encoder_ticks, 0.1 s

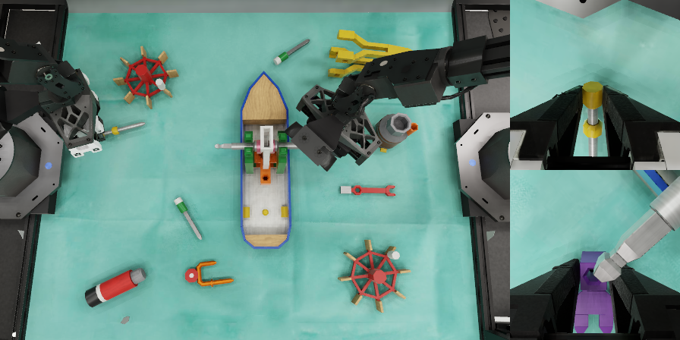R joints -16 13 36 21 37 -76, 46 -124 18, -19 17 -97, 70 71 -1, 17. L joints 33 -11 62 -12 47 -156, 63 312 28, -19 3 -98, 93 32 -17, 13. Camera -133 2 687, 19 1 -98, 1 -100 -1
1871,2195,2454,2286,2473,1178,17,2422,1920,2754,1906,2579,269,13

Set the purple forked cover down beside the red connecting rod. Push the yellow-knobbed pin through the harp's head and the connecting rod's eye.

1872,2157,2443,2266,2517,1204,5,2409,1885,2716,1910,2647,249,0
